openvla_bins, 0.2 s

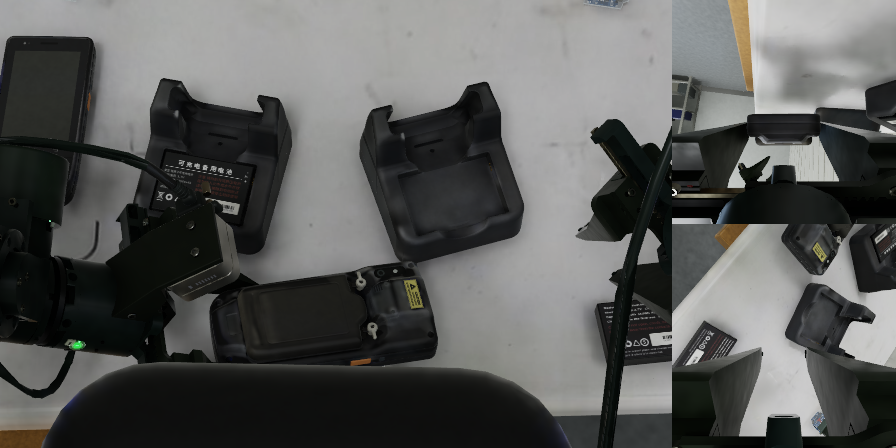R 173 19 824, -43 11 89, -61 -76 -20, 36. L -60 72 876, 83 17 53, -19 -81 56, 68. Camera 849, 0 -50 -87

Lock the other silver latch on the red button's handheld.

133 123 122 144 112 148 141 128 123 119 106 130 111 82
